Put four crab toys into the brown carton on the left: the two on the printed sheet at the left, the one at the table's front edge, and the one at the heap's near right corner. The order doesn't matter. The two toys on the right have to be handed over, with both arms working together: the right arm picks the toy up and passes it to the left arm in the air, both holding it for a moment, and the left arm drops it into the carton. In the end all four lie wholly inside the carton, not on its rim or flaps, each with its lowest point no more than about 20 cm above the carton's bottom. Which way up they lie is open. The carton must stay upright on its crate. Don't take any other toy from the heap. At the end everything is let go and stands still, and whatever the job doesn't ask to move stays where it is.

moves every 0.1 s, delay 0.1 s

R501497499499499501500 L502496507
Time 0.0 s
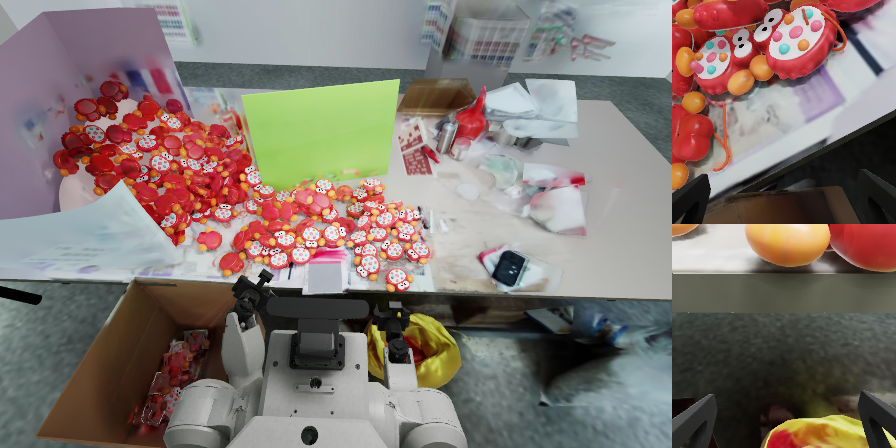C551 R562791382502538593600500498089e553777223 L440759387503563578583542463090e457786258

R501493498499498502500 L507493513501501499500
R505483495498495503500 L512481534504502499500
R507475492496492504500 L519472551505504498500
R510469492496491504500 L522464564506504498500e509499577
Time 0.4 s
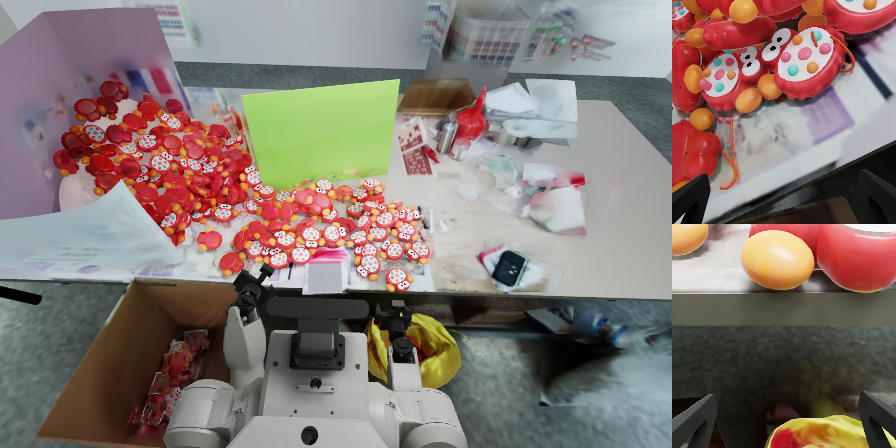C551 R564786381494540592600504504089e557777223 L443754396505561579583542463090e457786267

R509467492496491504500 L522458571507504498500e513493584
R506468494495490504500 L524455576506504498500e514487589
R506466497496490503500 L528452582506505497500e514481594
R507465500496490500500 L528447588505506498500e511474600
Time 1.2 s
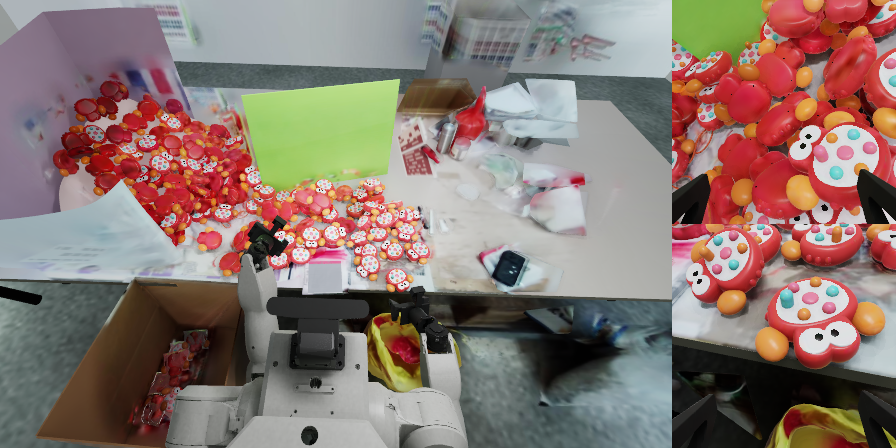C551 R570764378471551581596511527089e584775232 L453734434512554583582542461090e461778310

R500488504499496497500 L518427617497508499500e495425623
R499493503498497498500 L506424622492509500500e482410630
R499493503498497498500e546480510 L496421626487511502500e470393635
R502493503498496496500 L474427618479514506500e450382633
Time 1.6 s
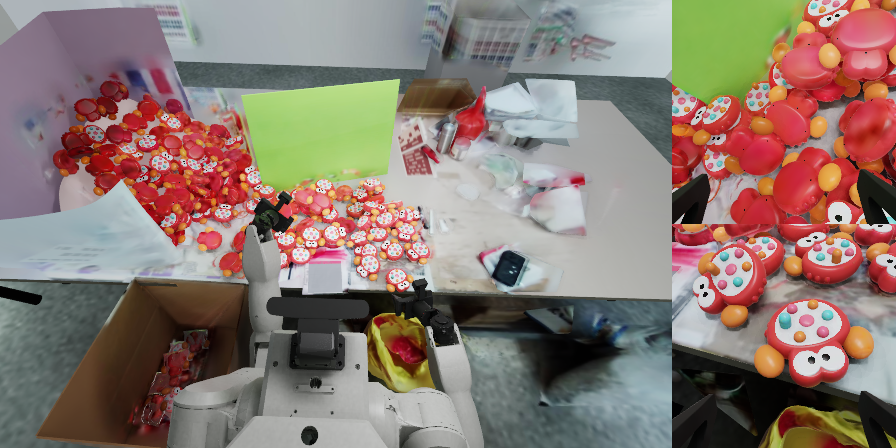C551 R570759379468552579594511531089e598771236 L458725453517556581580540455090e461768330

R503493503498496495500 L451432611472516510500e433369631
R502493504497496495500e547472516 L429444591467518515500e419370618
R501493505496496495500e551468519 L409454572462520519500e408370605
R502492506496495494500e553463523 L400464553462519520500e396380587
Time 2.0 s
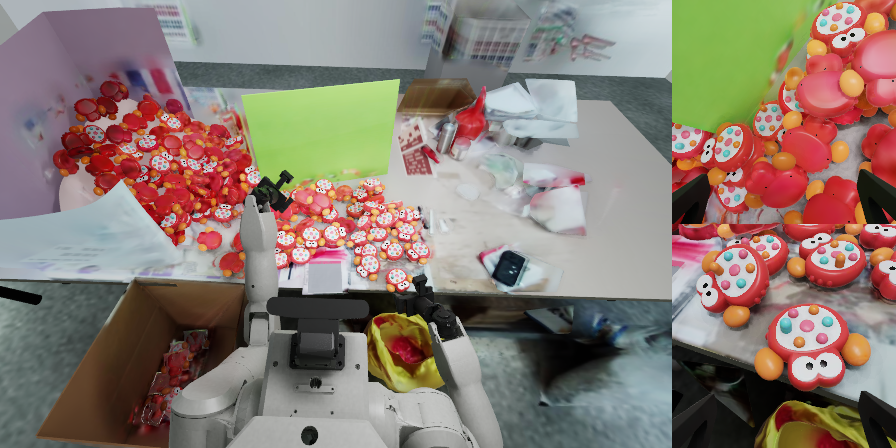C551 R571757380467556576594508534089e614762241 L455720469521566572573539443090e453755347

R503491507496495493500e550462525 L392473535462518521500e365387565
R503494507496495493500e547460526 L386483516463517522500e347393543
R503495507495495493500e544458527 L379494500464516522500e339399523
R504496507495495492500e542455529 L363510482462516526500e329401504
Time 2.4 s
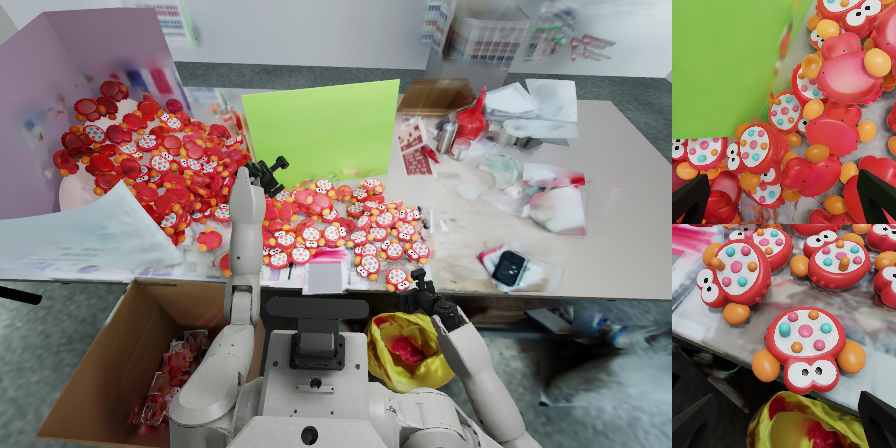C551 R571755382467563570592504539089e631749248 L448715477520578559558538429090e436741359

R505496507494496492500e539453530 L349525467460517529500e325401488
R505496506494496492500e537451530 L335541450458519532500e322402472
R505498506493496492500e534449531 L320556435456521536500e322403458
R507499505492497492500e530448531 L305572420453523540500e326409445
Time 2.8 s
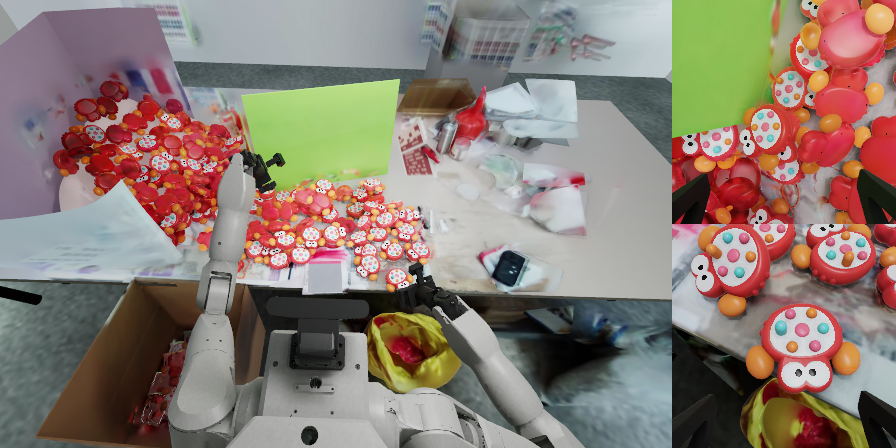C551 R572754383469571563590501543089e643734257 L443715477516586549544538419090e417730362

R506499504495498494500e523455522 L309571422456519537500e342415444
R505497503498499496500e517463514 L314569425458515533500e359422445
R502499501 L319569428461511530500e375431446
R503503500496499497500 L308581417459513533500e382443437
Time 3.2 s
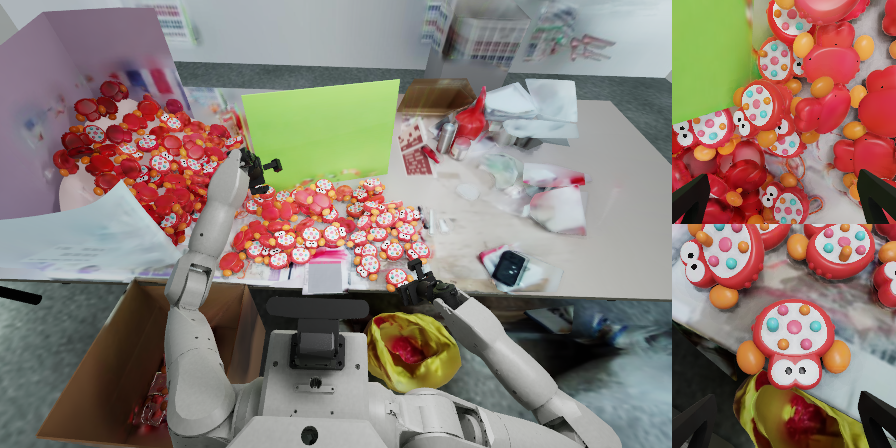C551 R574753385472575560589497545089e651720264 L435718473508592539528536411090e399719360

R502504500496499498500e512466513 L322575422463510529500e399452441
R505501501495499497500e515452518 L323581413463513531500e406463436
R509499502494499495500e515448521 L328585407464516533500e414474432
R510502501493499494500e510460519 L346582409466516531500e426482434
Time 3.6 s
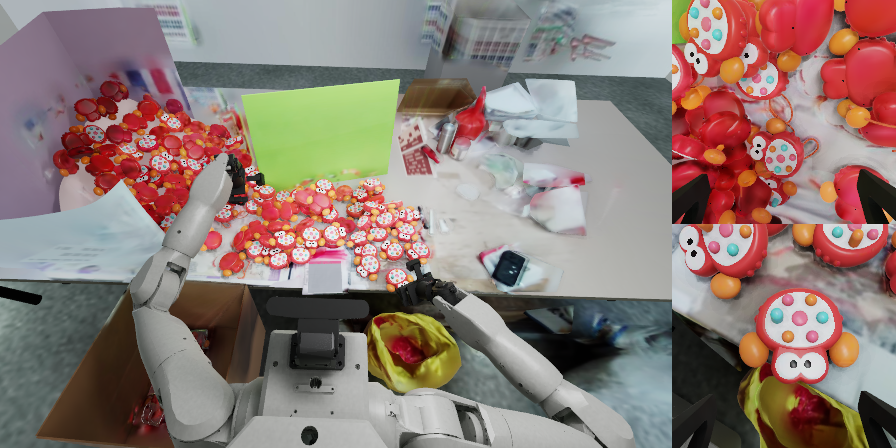C551 R574757383473581552589500546089e654711268 L410729464492597524513525404090e381710352

R509500502495500496500 L367575414470516529500e437488439
R506497503497500497500 L399560429476513522500e452490450
R504499501e503483507 L433543447483510515500e467491464
Re503482505 L465521470491504507500e482494480
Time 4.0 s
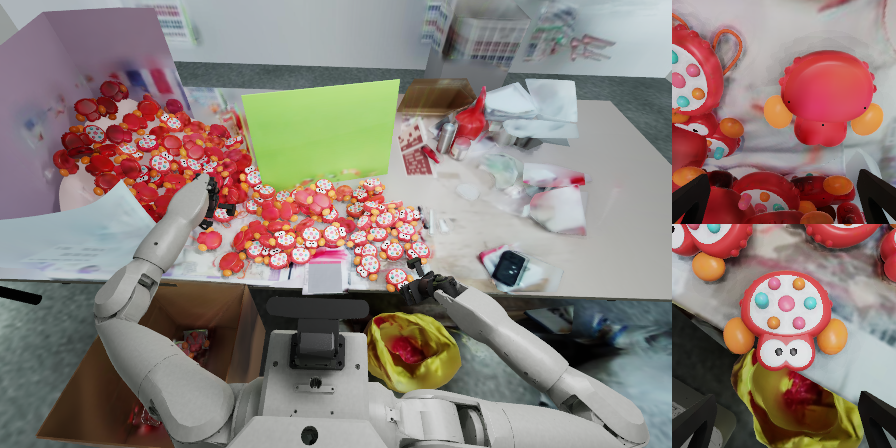C551 R576758383475584547589500546089e656702272 L377750444468595502496501400090e366706341

R503496501 L490503492498501502500
R502493504 L507494504
R500498501 L508500503
L505503500
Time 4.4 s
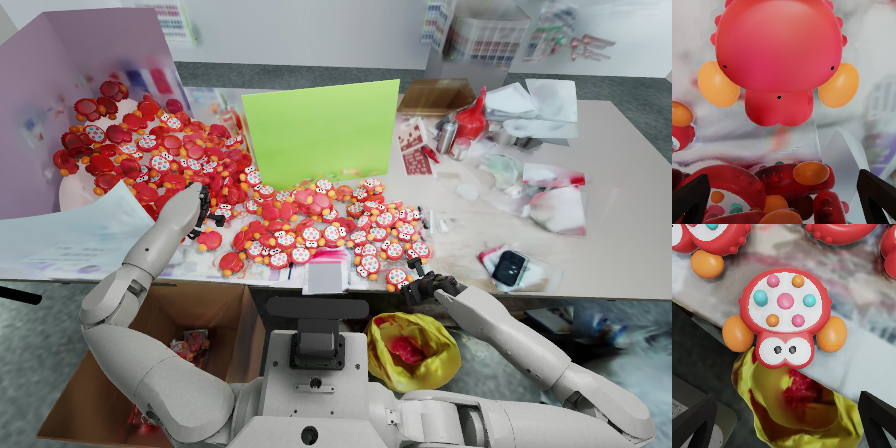C551 R577757383476585548589499546089e657699273 L373749442466594501496500400090e362704336

L503503500
L502503500
L502502500
hold
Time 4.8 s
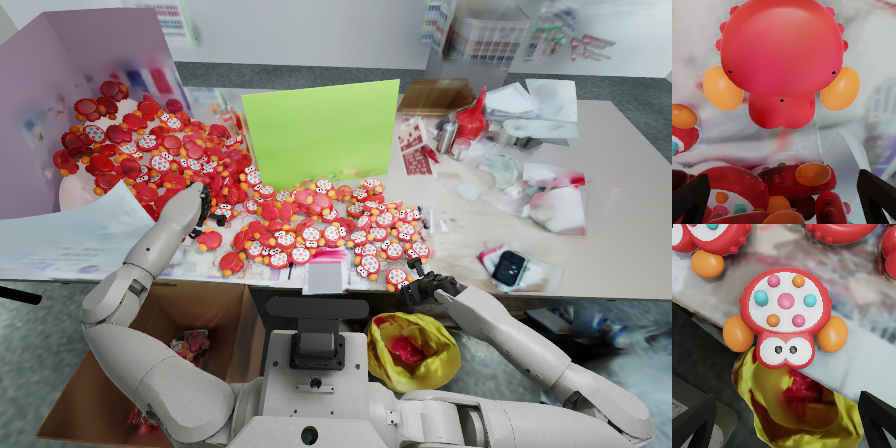C551 R577757383476585547589499546089e657700273 L374749442466594501496500400090e363704337

hold
hold
R498504503500501500477 L500502500500501502477
R496508506500502500477 L501505500500501503477
R493514509500502501487e493528506 L501509500499502504488
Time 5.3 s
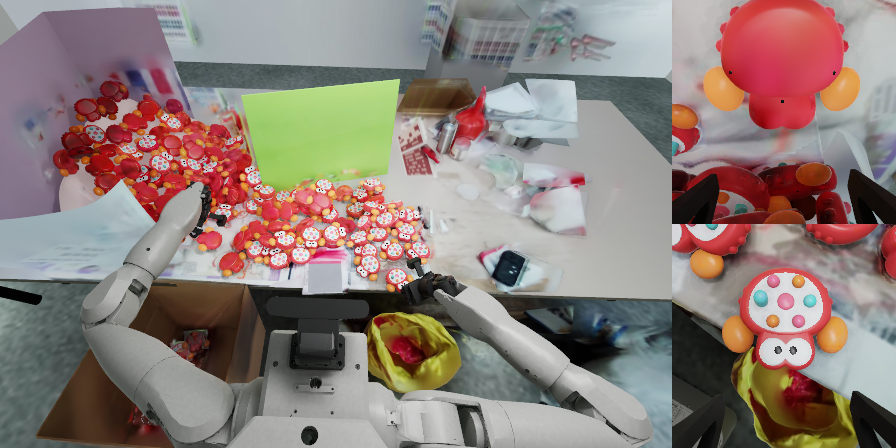C551 R577758384477585548589499545065e656703273 L374749442465594501495500400064e363704337

R493516510500502502500e494520508 L500513500499502504500e499494501
R496515512 L499514499500501503500e498493500
R499512516503502500500 L497510499
R496513511e496510508 L496503503
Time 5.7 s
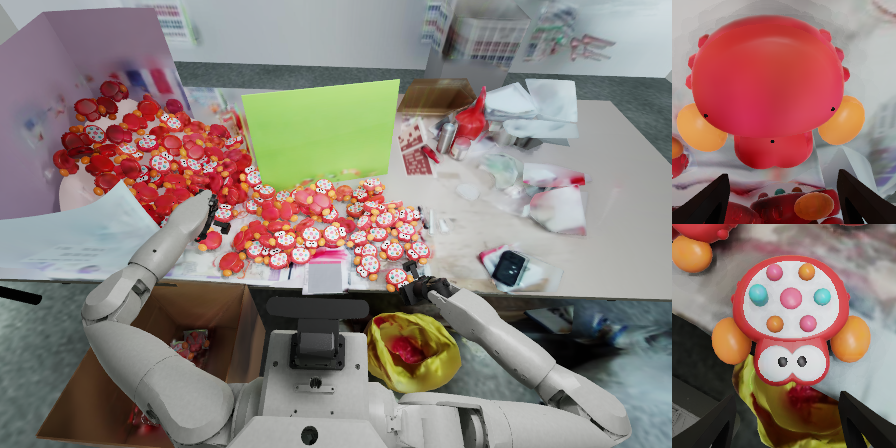C551 R576765387478585548590499544064e653712275 L375757441461592501492497400065e363704337

R494517504e498502508 L496504502
R498508506 L497505500
R502496511503501500500 L497503500e498491500
R502496507 L497502500e498491500
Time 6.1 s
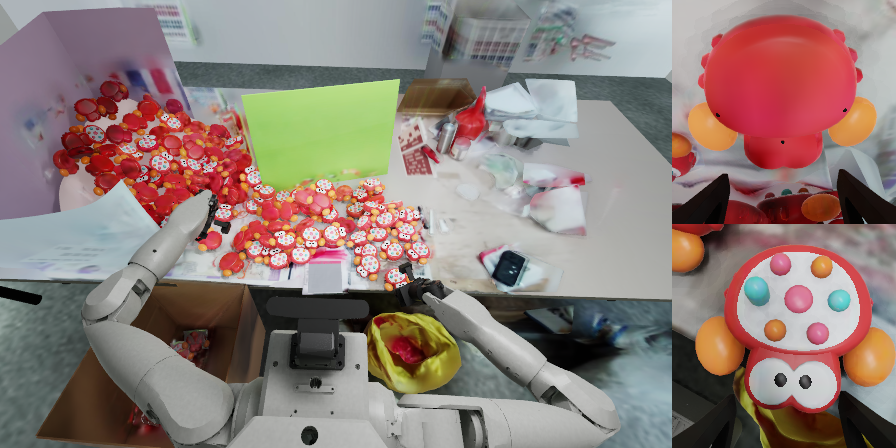C551 R574771388477585548590500543065e652715277 L375759442461592502491498400065e363704337

Re502493503 L496498500
Re502493502 L496492503
R502497502 L496494502
R503495503 L496498500
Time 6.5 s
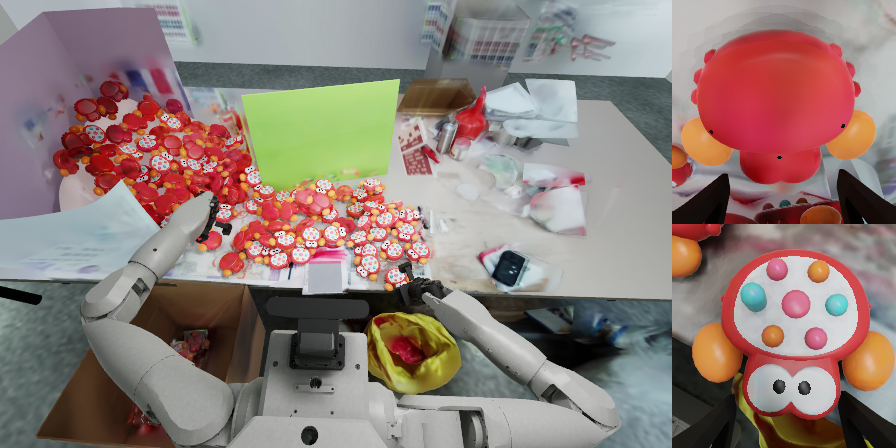C551 R573770389476584548590500543065e653714278 L375759442462592501491498400065e363703338

R500502499 L497499500
R500503497 L498499500
R499501499
hold
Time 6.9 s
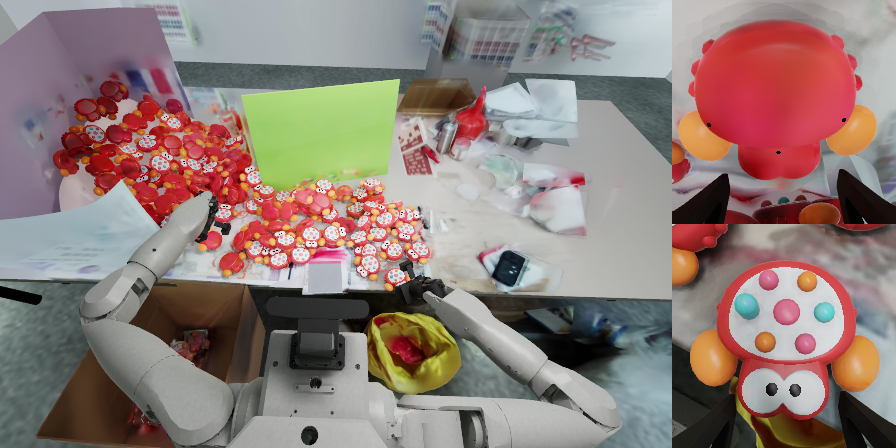C551 R574771389477584548590500543065e653714278 L374759442461592501492498400065e363702337

hold
L497501501
L494503501500499499500
L493507501500499498500
L493511500
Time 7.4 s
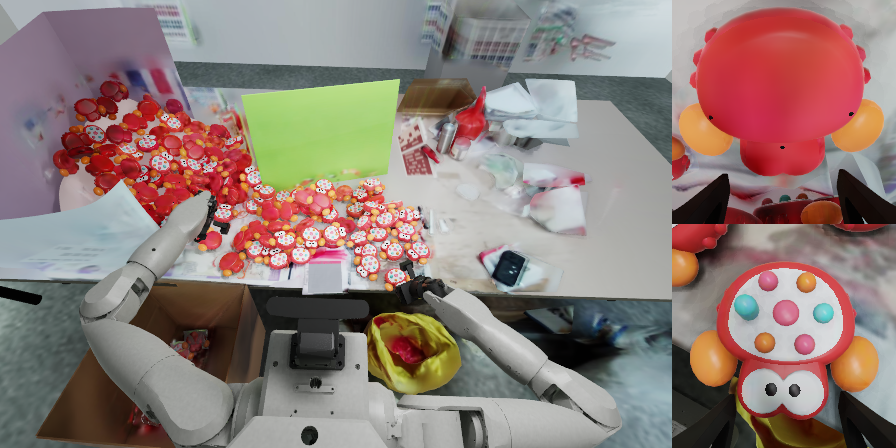C551 R574770389477584548590500543065e653714278 L372759443462592502493500400065e363703337

L495512499500500498500
L497514498e499496500
L498511498e499494501
L498504499
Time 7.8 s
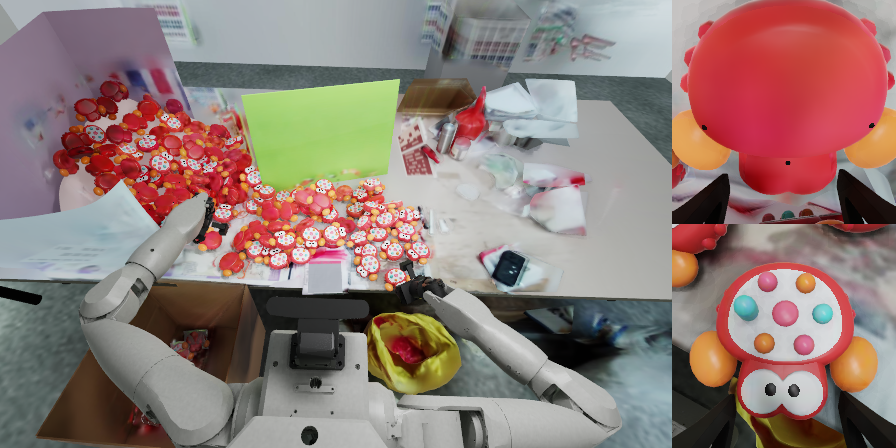C551 R574770389477584548590500543065e653714278 L371765442463593501493498400065e362702337

L500496502
hold
L501502499
L501502499
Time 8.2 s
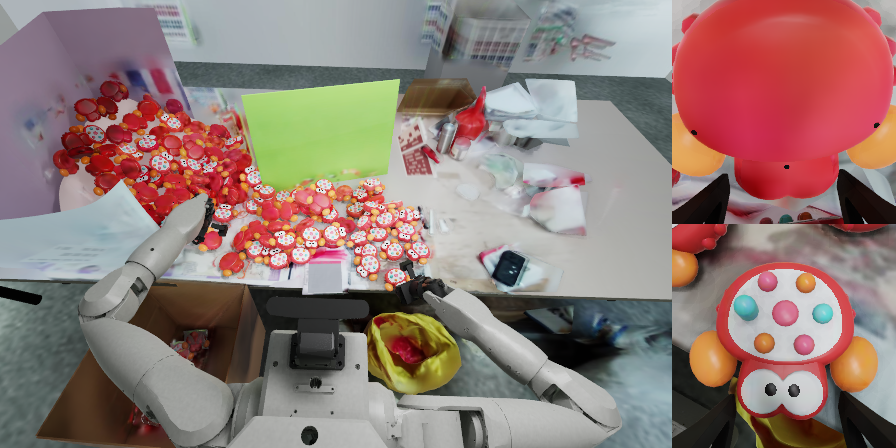C551 R574770389477584548590500543065e653714278 L371764443463593502493499400065e362702337

L501502499
hold
R500500500500500500470 L501501500499500500470
R500500500500500500470 L501500500500500500470
R501500500500500500482 L501500500500500500482
R500500500500500500486 L500500499500500500489
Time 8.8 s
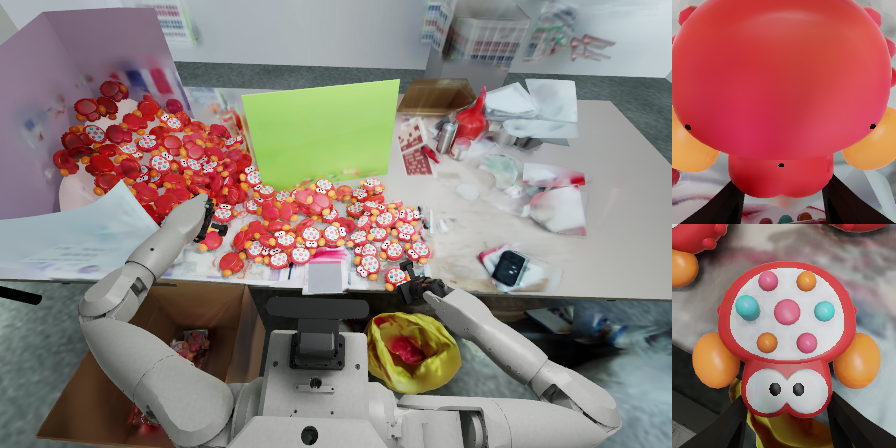C551 R574770389477584548590500543050e653714278 L370764443463593502494499400047e362702337

R500500500500500500486 L500500500500500500489
R500500500500500500486 L500500500500500500489
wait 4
R500495500 L501492500
R500490500 L500485499
R501477500 L501466487500502500490
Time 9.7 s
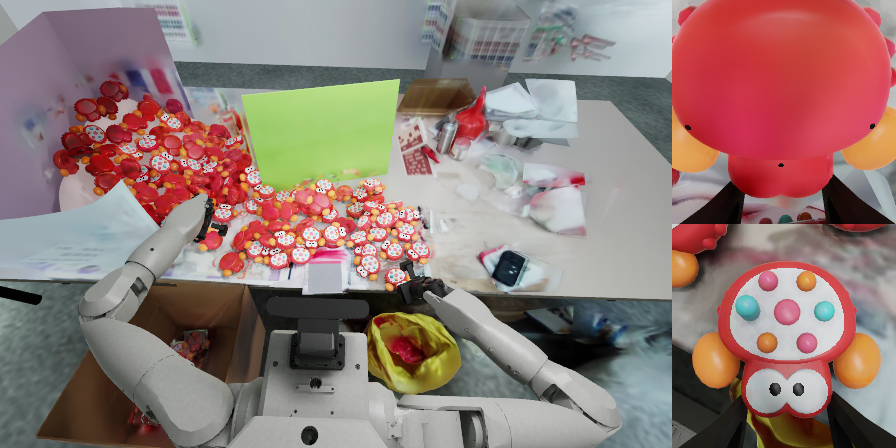C551 R573770389476585548590501543050e653712278 L371763442463593501494499400047e361700335

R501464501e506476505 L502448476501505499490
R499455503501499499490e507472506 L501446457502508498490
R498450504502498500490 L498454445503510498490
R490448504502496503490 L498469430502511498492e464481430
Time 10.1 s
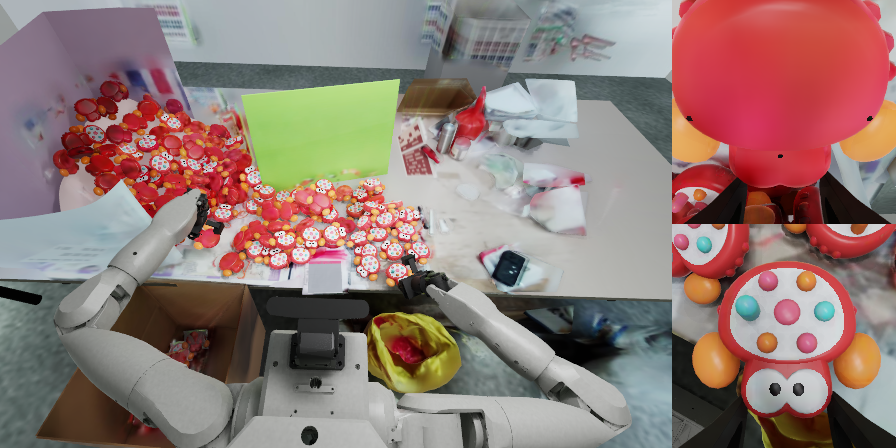C551 R572757388475585547590502543050e655707280 L373743431466594508485503401032e353695325

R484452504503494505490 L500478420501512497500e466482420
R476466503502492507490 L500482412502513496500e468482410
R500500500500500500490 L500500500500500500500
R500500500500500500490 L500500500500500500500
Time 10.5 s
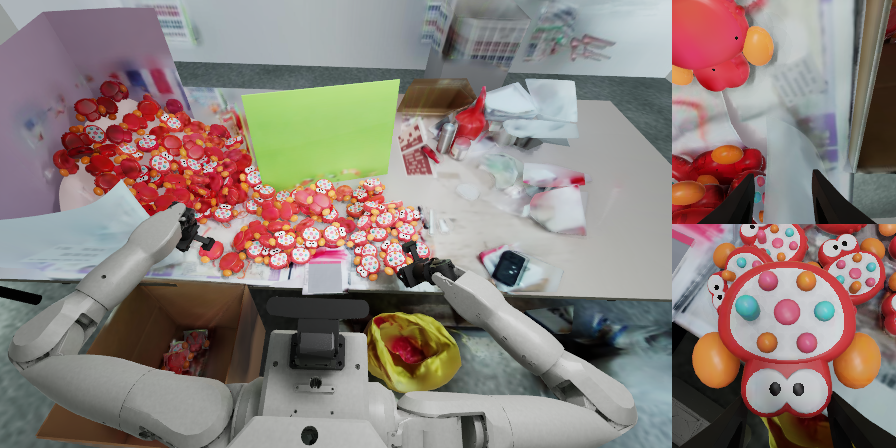C551 R568742391468581549587505549050e655703281 L370740412469595509478502403035e345691310

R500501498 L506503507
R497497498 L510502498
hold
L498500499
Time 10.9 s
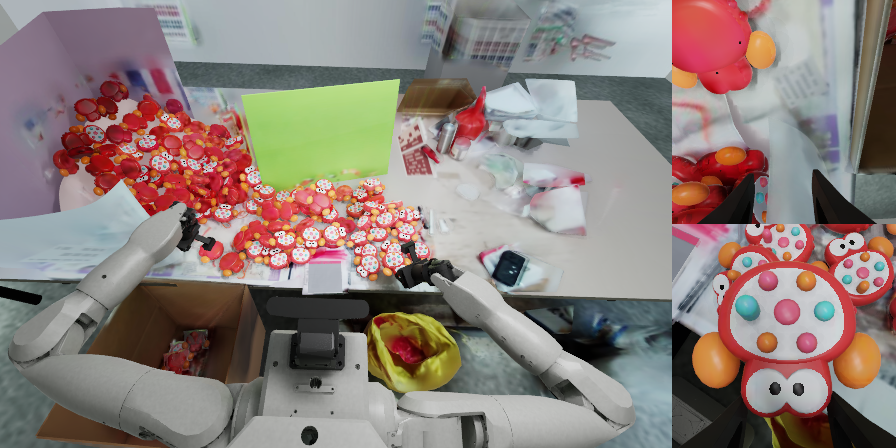C551 R567744390467581548587506549050e655704282 L374740415469595510476502403035e345691311

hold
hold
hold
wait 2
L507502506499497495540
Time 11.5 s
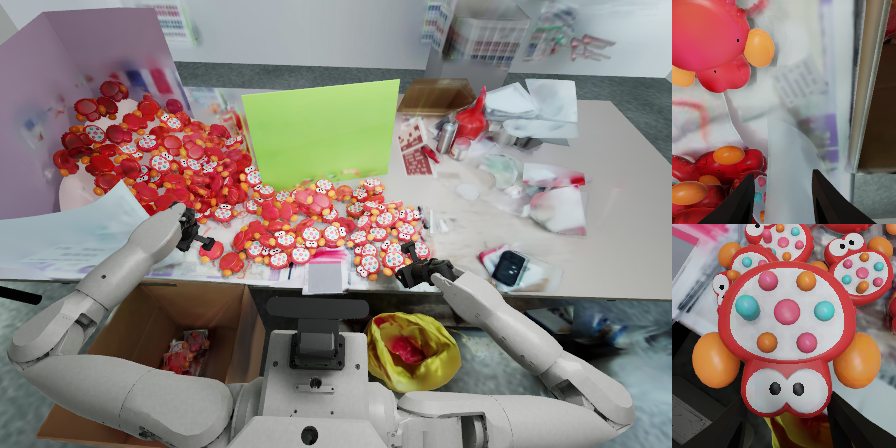C551 R567744390467581548587506549050e655704282 L373741415469595510476502403035e345691311

L513503511498495491540
L520505519498492485540
L530506525498491482522
L532513527498489481511
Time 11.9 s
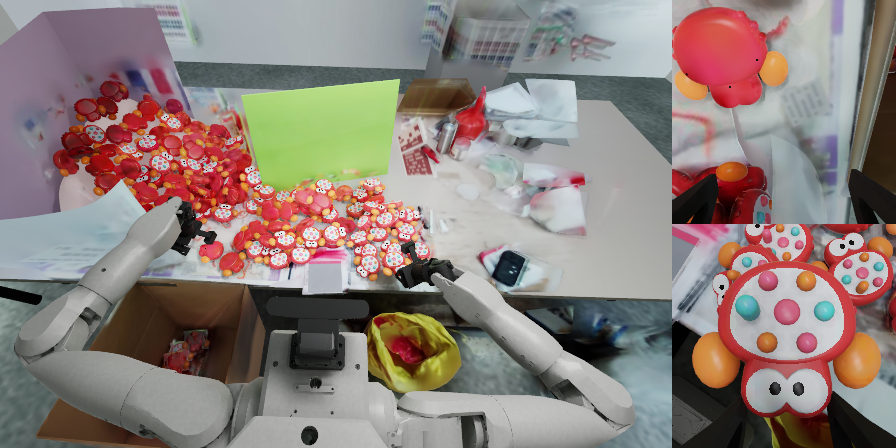C551 R567744390467581548587506549050e655704282 L379741420487599504487502401088e348692316

L530521526497489481500
L524529520497492484500
L518533516497494488500
L511526508498496494500
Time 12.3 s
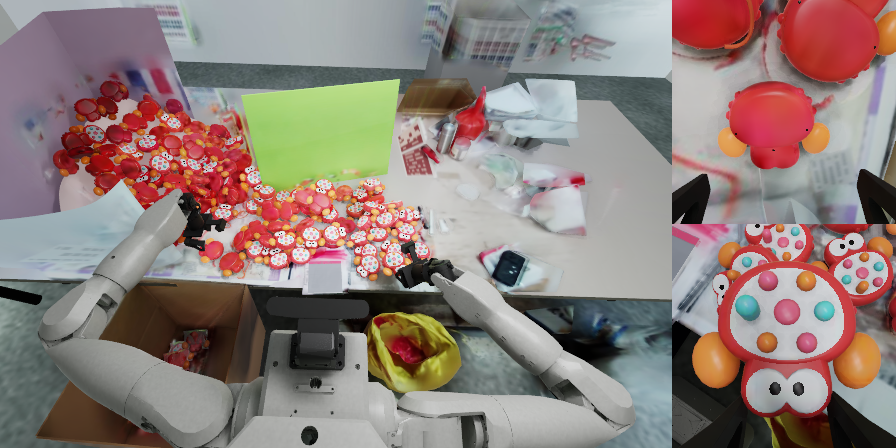C551 R567744390467581548587506549050e655704282 L389751428509600499499499400090e352696323

L505515504499498498500
L504505501e501497502
L503500502e500495501
L501496503
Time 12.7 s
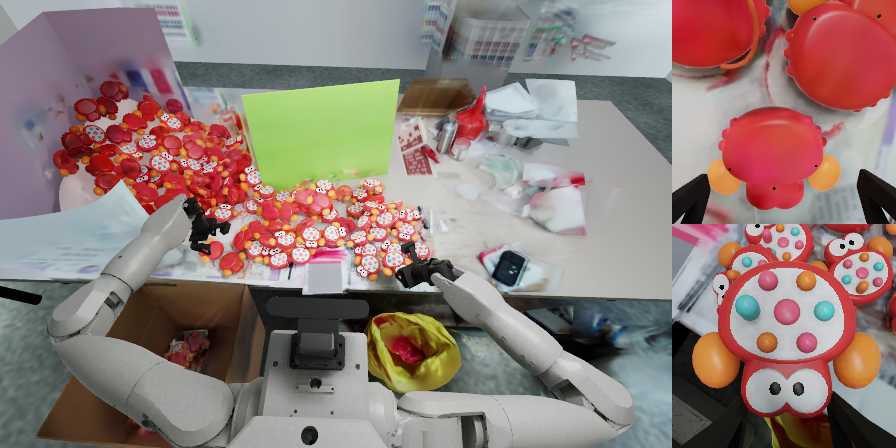C551 R567744390467581548587506549050e655704282 L390757428510599497501497400090e353697325

L501494503
L502496502
L502498502
L501498502
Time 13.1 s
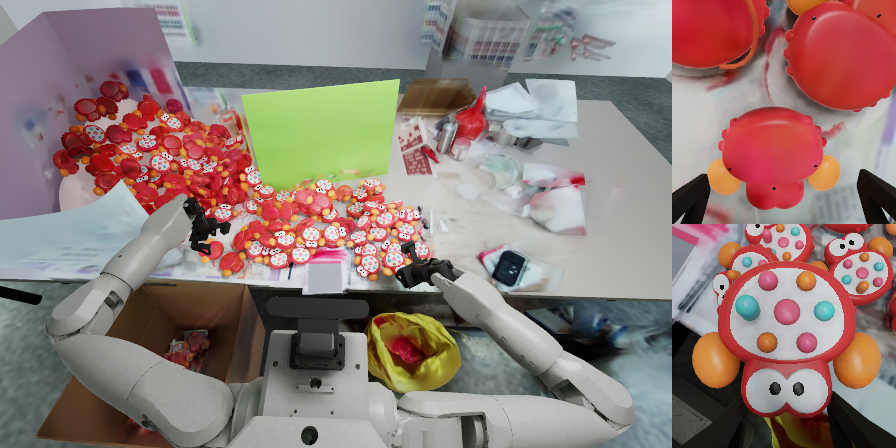C551 R567744390467581548587506549050e655704282 L390756428511599497501497400090e353697325

hold
hold
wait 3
L502506502
L504512505502500499500
